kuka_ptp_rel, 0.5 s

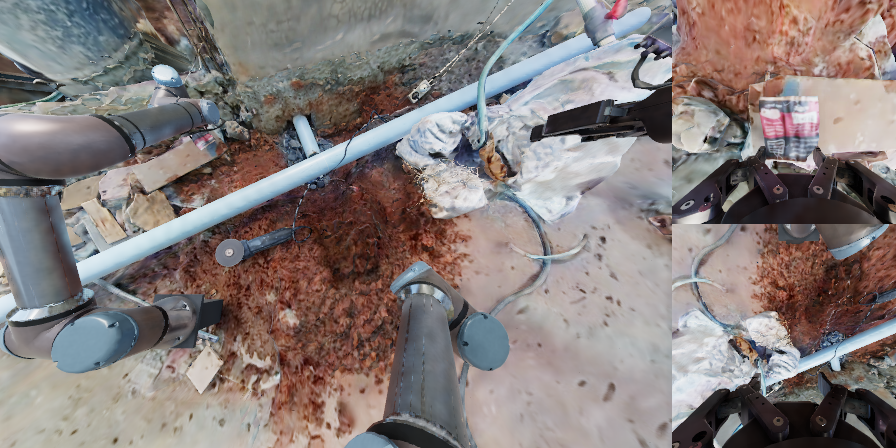R joints 44 -126 111 -94 -70 -41, 374 -491 756, 46 2 -89, 1 100 2, 88. L joints 85 -29 63 -126 -71 -45, 823 577 253, 7 33 -94, -66 72 20, 77. Camera 136 -104 1029, 27 0 -96, 0 -100 0

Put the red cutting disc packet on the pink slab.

L: GRIP(36.4)
